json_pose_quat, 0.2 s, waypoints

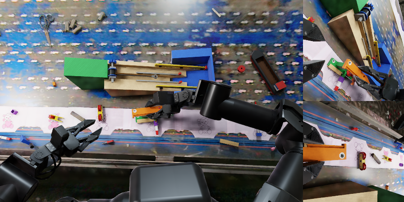R 350 75 125, -8 71 -70, 99 12 1, 34. L 270 283 201, 55 -54 -64, -71 -71 -1, 39. Camera 153 -7 1102, 24 7 -97, 1 -100 -7
{"right": {"position": [0.350, 0.075, 0.125], "rotation": [0.287, -0.611, -0.689, -0.261], "gripper": 0.034}, "left": {"position": [0.270, 0.283, 0.201], "rotation": [0.159, 0.837, -0.348, 0.392], "gripper": 0.039}}

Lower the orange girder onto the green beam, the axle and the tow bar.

{"right": {"position": [0.348, 0.076, 0.121], "rotation": [0.290, -0.611, -0.690, -0.258], "gripper": 0.021}, "left": {"gripper": 0.040}}
